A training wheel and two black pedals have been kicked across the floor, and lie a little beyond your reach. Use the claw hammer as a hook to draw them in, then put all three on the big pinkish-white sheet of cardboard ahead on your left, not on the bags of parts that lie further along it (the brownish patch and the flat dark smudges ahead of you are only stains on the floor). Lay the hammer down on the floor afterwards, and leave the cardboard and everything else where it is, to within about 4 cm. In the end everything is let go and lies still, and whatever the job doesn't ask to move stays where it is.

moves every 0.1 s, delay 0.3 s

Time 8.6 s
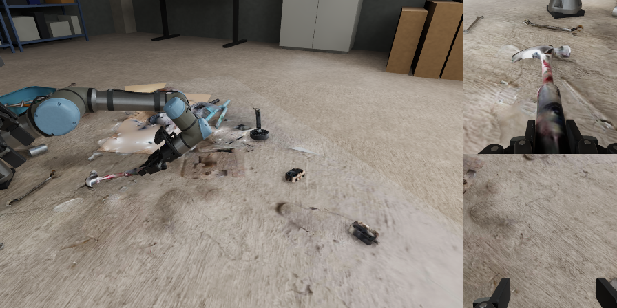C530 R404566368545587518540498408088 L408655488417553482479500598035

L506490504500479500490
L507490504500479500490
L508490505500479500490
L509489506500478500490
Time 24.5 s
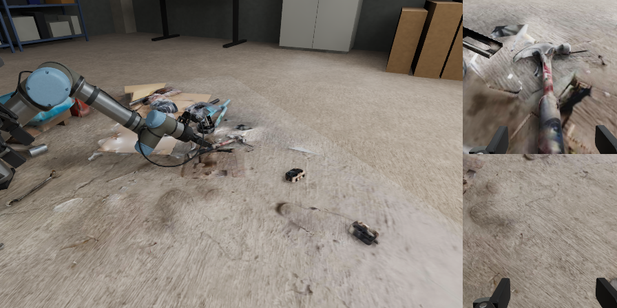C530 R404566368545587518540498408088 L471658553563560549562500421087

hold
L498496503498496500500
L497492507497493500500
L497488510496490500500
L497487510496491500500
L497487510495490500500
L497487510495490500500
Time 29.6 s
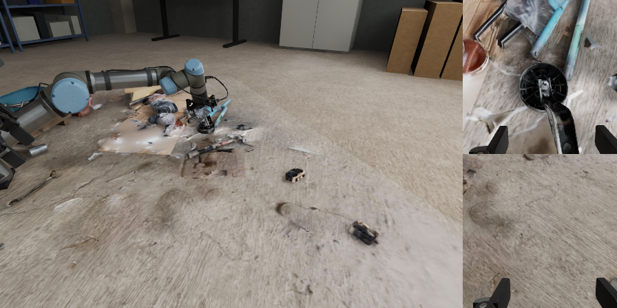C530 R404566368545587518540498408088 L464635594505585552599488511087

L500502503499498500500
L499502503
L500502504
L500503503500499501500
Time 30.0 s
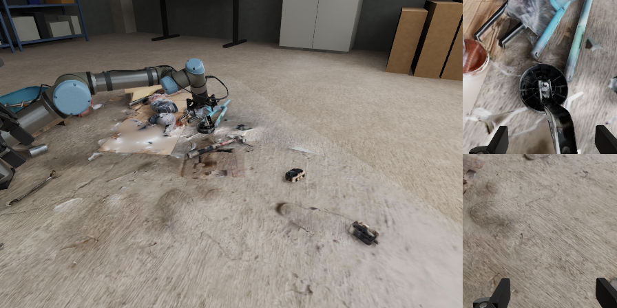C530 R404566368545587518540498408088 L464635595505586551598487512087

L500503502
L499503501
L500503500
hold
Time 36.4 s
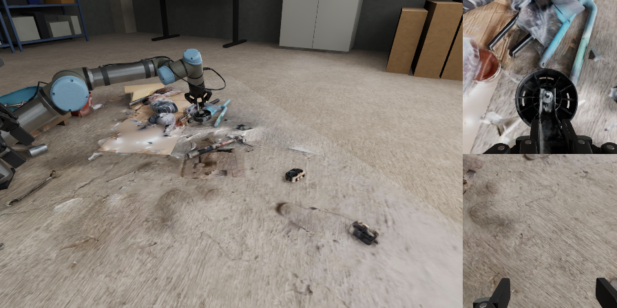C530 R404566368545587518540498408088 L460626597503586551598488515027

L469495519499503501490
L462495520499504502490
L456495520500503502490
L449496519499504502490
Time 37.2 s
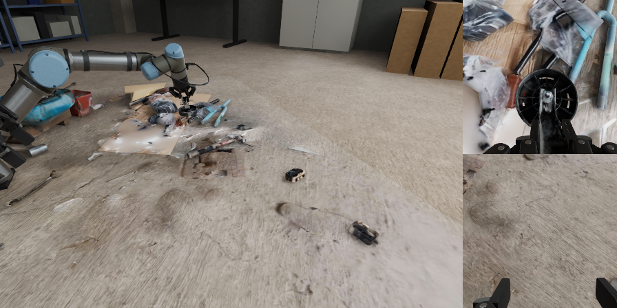C530 R404566368545587518540498408088 L434623609504587549599491508027

L426504497500504502490
L425507493500504502490
L426509488500505502490
L428511484500505502490
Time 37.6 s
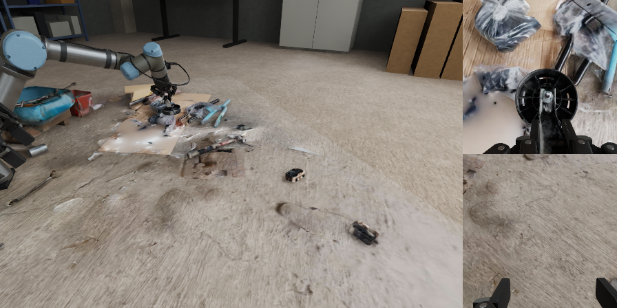C530 R404566368545587518540498408088 L409623611504587549600494502027

L431512480500505502490
L435512478500504502490
L440513476500504502490
L447513477500503502490
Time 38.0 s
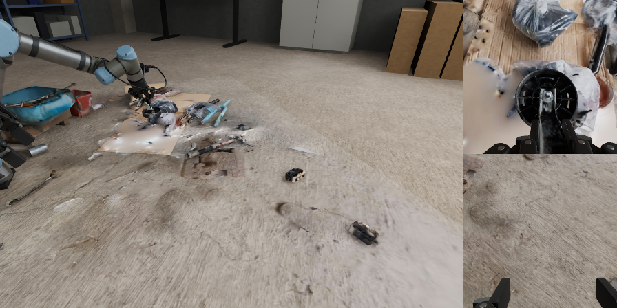C530 R404566368545587518540498408088 L383626605505587550600497496027

L455513478500503502490
L464511482
L474508486
L484506491500501500490
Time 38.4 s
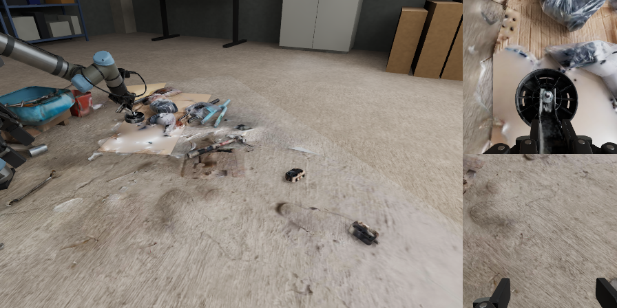C530 R404566368545587518540498408088 L362630597505587550600499492027

L493503496
L498502499
hold
hold
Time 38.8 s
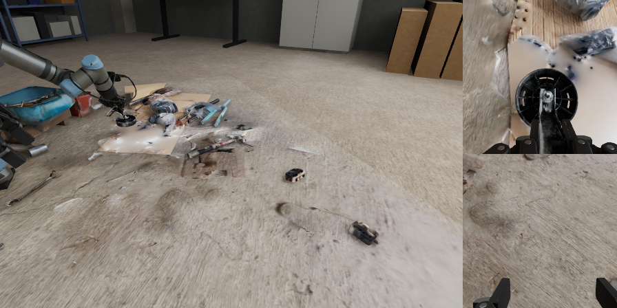C530 R404566368545587518540498408088 L355632593505587550599499490027

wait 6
L500506500
L500512500
L500516500
L500516499
L500516499
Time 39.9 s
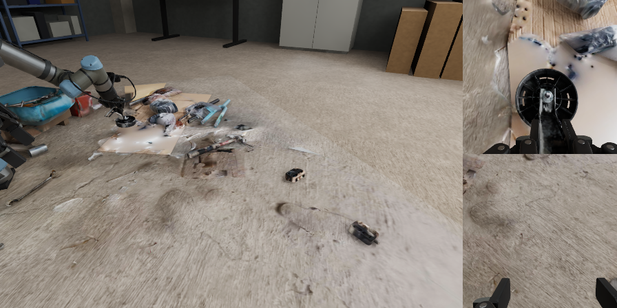C530 R404566368545587518540498408088 L356634593505587550599500490027

L500516499
L500516499
L500516499
L500514499
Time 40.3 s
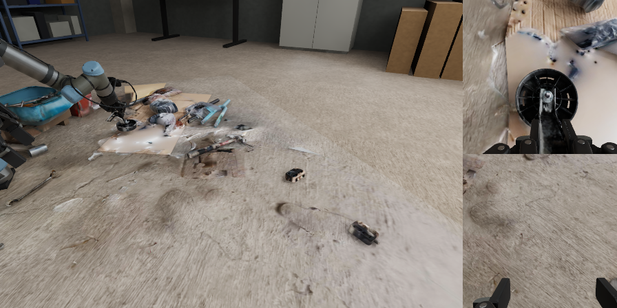C530 R404566368545587518540498408088 L355640593505587550599500490027

L500511500
L500508500
L500506499
L500504499500500500540
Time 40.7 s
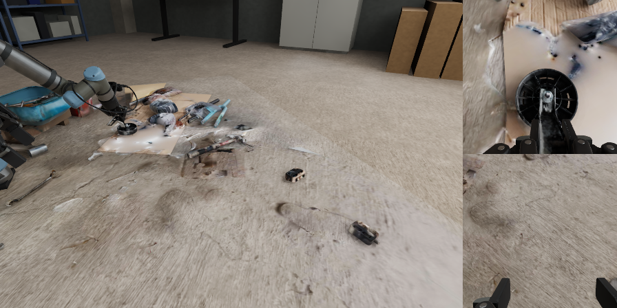C530 R404566368545587518540498408088 L355645593505587550599500490027

L499504499500500501540
L499504499500500501540
L500502499500500500540
L500499498500500500538
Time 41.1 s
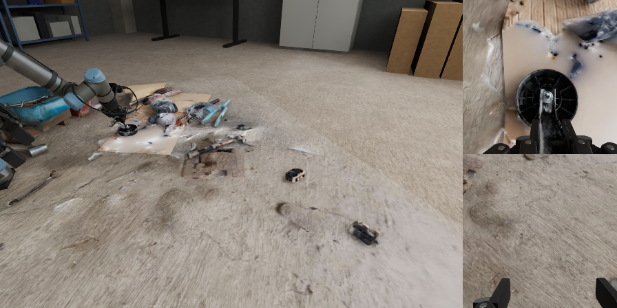C530 R404566368545587518540498408088 L356646593505587550599500490036

L500496497500500500525
L499491495500500500512
L500487494
L500485493
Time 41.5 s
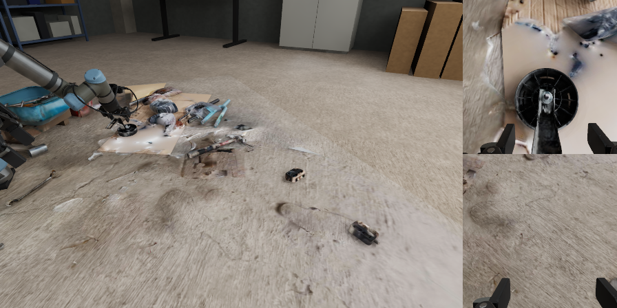C530 R404566368545587518540498408088 L355646593505587550600500490087

L499486493
L500485493
L500485493
L500487494
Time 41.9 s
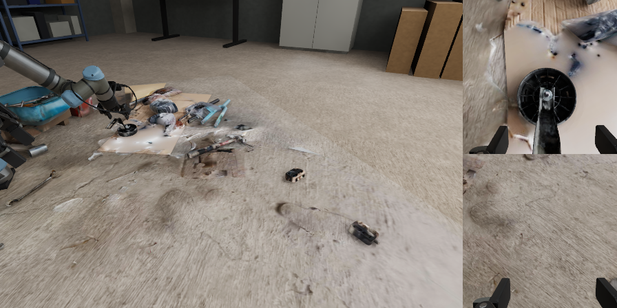C530 R404566368545587518540498408088 L355642591505587550599500490087

L499490496
L500495498
L500497499
hold
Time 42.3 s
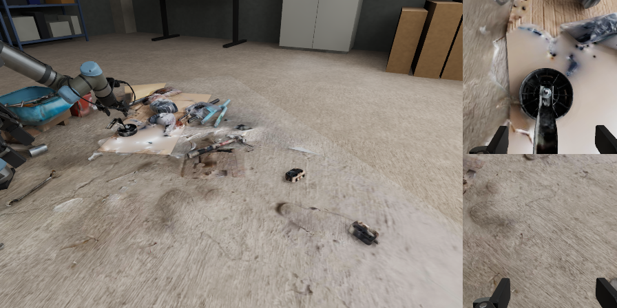C530 R404566368545587518540498408088 L355637589505587550599500490087

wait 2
L500497499499501500500
L499490498499504501500
L498479497498508501500
L495468495497512502500
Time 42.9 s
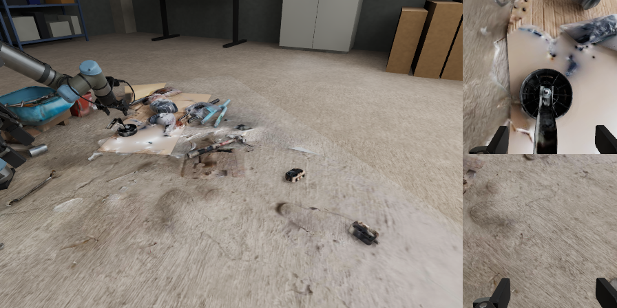C530 R404566368545587518540498408088 L355637589505587549599500490087

L493458492496516502500
L490450487495520502500
L488443482496522502500
L485438476496524501500
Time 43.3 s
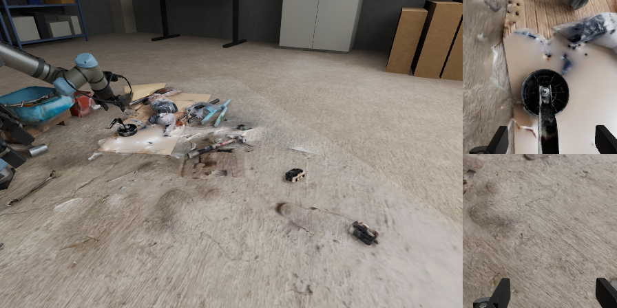C530 R404566368545587518540498408088 L353627587510589545597502476087

L483435470498526501500
L481434463498527499500
L481434457500527499500
L480437452500526498500
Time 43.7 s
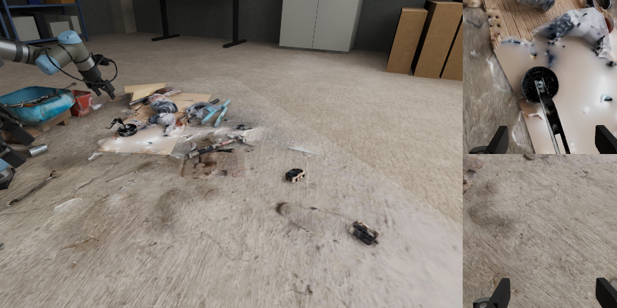C530 R404566368545587518540498408088 L348605579520591536586501448087

L481441449502526497500
L482447448503524496500
L484454449504522496500
L486462453504518497500
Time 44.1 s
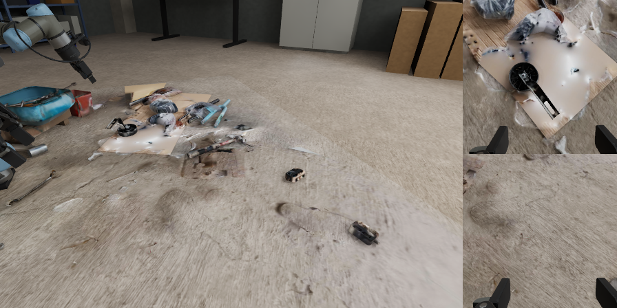C530 R404566368545587518540498408088 L341582562533591527564500423087

L489470460503515497500
L493478469503511498500
L496487481502507499500
L498494492501503499500
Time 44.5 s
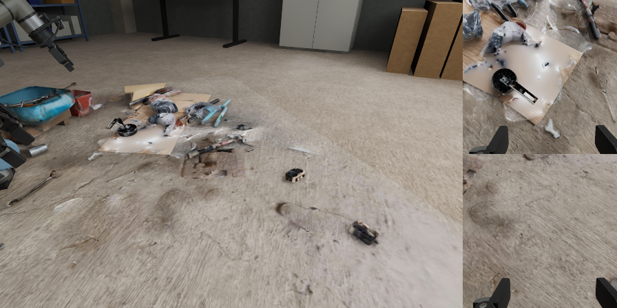C530 R404566368545587518540498408088 L336567544543588521543501410087

L500498498
hold
hold
hold
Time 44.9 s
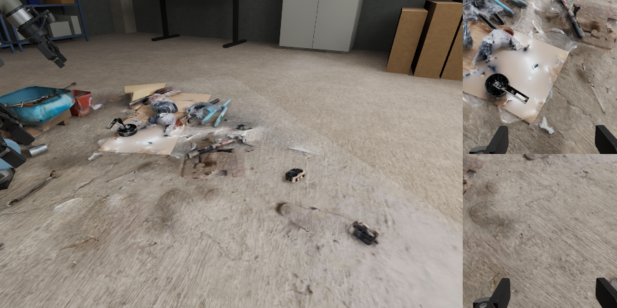C530 R404566368545587518540498408088 L335563540546587520537502407087

hold
R502499502
R508496508
R517491518500499499500
R527487529501498497500
R535484539501498496500
R543483549501498496500
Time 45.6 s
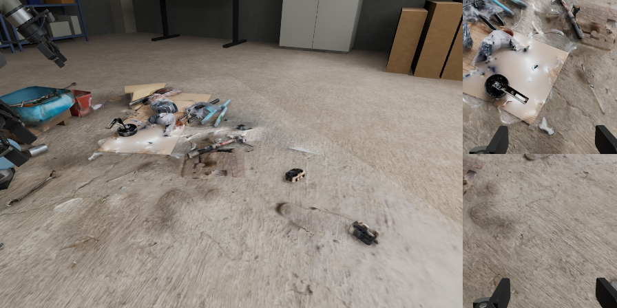C530 R406565370545587518540498408088 L335563540546587520537502407087

R550483560501498496500
R556485570502497496500
R560489580502496495500
R563494589503496495500
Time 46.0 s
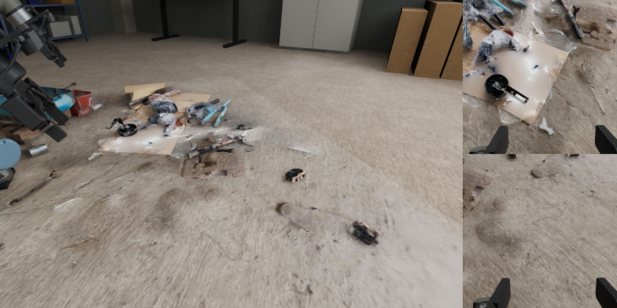C530 R421559387549585520542497409088 L335563540546587520537502407087

R564502598503496494500
R564510605503497494500
R561521612503496494500
R558530616503496494500
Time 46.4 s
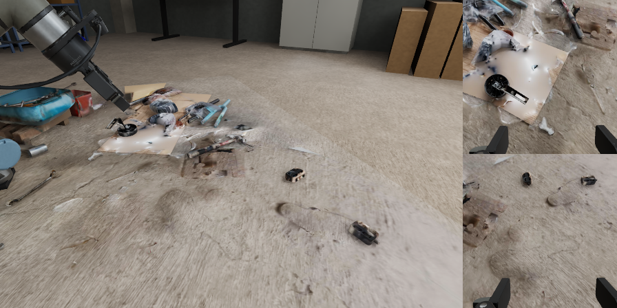C530 R444556418553581526547498412088 L335563540546587520537502407087

R552541619503496494500
R546550619503496494500
R538560617504496494500
R531568613504496494500
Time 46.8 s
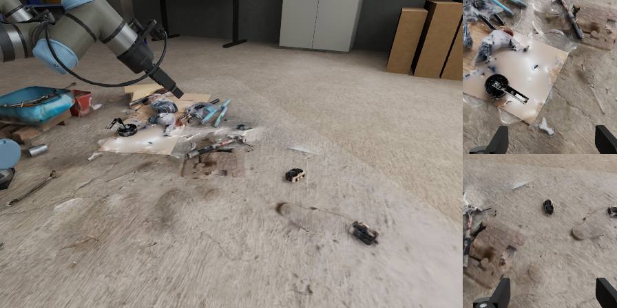C530 R466566460558575531551497414088 L335563540546587520537502407087

R523576608504497495500
R515581601504497495500
R507585593504497495500
R500586583504497495500
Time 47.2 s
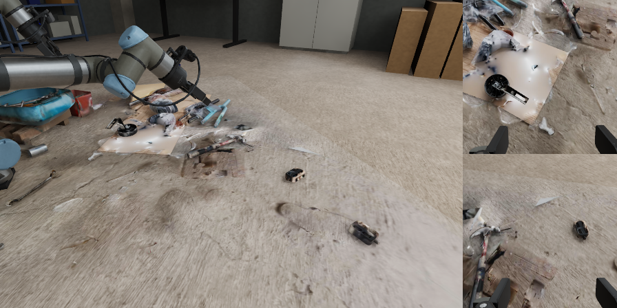C530 R478590502562569538555497416088 L335563540546587520537502407087

R495585573504497496500
R491582562504497497500
R488576552503497497500
R487569543503498497500
